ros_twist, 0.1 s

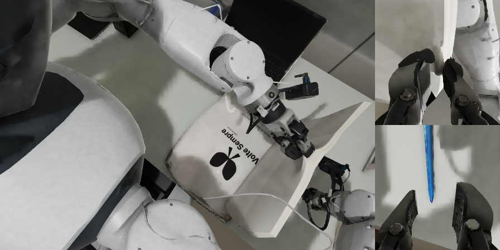R 319 -528 86, 7 20 -98, 26 -95 -17, 37. L 317 -373 358, -7 -92 -39, -4 -39 92, 9. Camera 78 -225 843, 25 19 -95, 62 -79 0

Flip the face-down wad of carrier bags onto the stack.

right_twist: {linear: {x: 0.000, y: 0.000, z: 0.000}, angular: {x: 0.00, y: 0.00, z: 0.00}}
right_gripper: {position: 0.038}
left_twist: {linear: {x: 0.010, y: 0.226, z: -0.061}, angular: {x: 0.00, y: 0.00, z: 0.00}}
left_gripper: {position: 0.000}
